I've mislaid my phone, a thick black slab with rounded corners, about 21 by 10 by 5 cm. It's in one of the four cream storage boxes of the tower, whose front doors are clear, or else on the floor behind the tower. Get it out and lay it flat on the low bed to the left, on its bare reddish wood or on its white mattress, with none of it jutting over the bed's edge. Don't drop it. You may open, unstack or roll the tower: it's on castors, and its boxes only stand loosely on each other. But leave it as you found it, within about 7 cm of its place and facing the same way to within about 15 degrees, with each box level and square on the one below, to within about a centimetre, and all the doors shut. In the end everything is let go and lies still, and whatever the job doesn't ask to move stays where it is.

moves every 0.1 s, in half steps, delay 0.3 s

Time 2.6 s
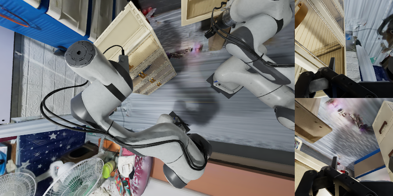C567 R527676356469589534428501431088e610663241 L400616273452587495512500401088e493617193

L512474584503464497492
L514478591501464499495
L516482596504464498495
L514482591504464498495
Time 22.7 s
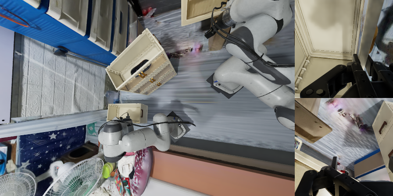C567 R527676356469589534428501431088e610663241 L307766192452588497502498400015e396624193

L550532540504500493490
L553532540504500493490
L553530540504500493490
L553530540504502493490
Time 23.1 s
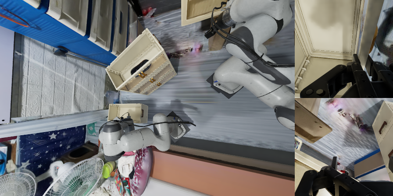C567 R527676356469589534428501431088e610663241 L306771192452588497502498400015e392628192

L553528540504502493490
L553522540504502493490
L554516539504500493490
L554510539504500493490
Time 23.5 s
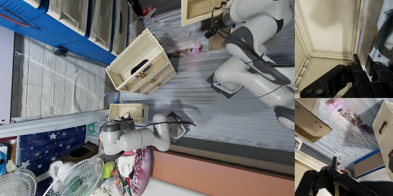C567 R527676356469589534428501431088e610663241 L306774192452588497502498400015e390630192

L554508539504500493490
L556506537504500493490
L557506538504500493490
L557506536504500493490
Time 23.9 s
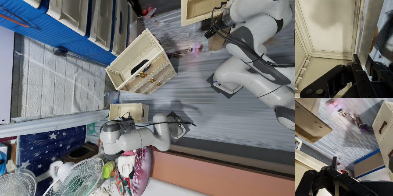C567 R527676356469589534428501431088e610663241 L306776192452588498502498400015e389631192

L555506529504500493490
L548504519503498494490
L536500505
L521496498
L507494493
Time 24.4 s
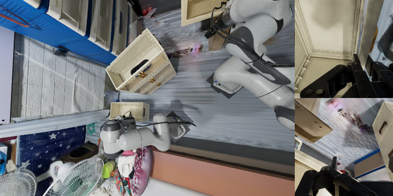C567 R527676356469589534428501431088e610663241 L309777197453588499501500400015e389631193

L498494493
L495496493
L496502496
L497504497
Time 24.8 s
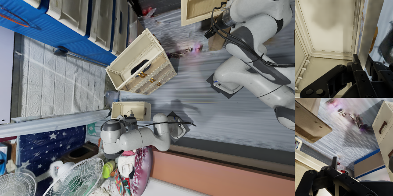C567 R527676356469589534428501431088e610663241 L314776198454589500501500400015e390630194

L497506500
L499506501
L499506501
L499526501
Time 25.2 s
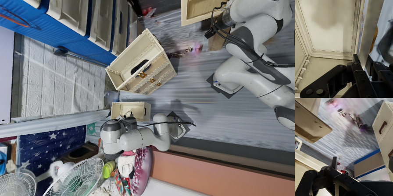C567 R527676356469589534428501431088e610663241 L313776197454589499502500400015e390629194

L499544501
L499560501
L494572500
L489570501
L484564499
L484554494
L484544488
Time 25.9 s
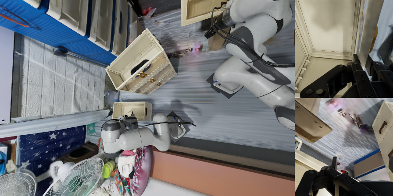C567 R527676356469589534428501431088e610663241 L315781197456590499502500400015e388633193

L488540484
L492540479
L497542476
L497544476
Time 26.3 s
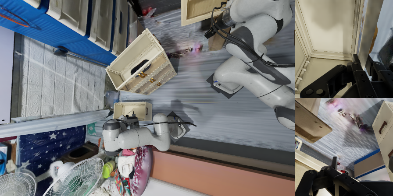C567 R527676356469589534428501431088e610663241 L314787196455589499503500400015e383638193

L499544477
L500544479
L501544482
L501544482
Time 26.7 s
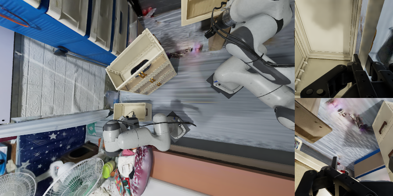C567 R527676356469589534428501431088e610663241 L313789193455589499503500400014e382640191

L501540484
L502536489
L504534493
L503532494
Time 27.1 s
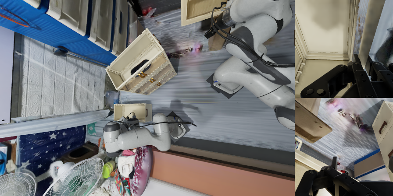C567 R527676356469589534428501431088e610663241 L313791191454589498504500400014e381642189

L504532496
L504532496
L504532496
L504528498
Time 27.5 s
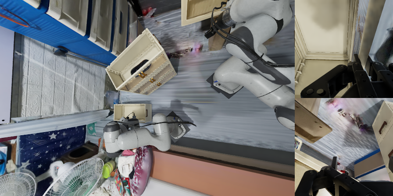C567 R527676356469589534428501431088e610663241 L313791190454589499504500400014e381643188

L506524503
L508516510
L509516511500504494490
L509516511500504494490
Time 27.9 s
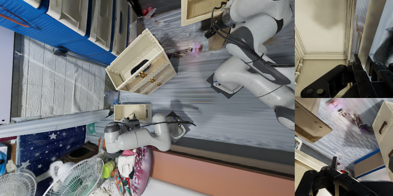C567 R527676356469589534428501431088e610663241 L312793189453588499503500400014e380645187

L510516509500504494537
L509516511500504494537
L509516508500504494536
L510512504500502494527
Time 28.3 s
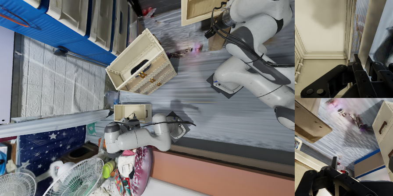C567 R527676356469589534428501431088e610663241 L312793189452588499503500400014e379645186

L507504498498500496518
L506498497500498497509
L504494496
L503494494
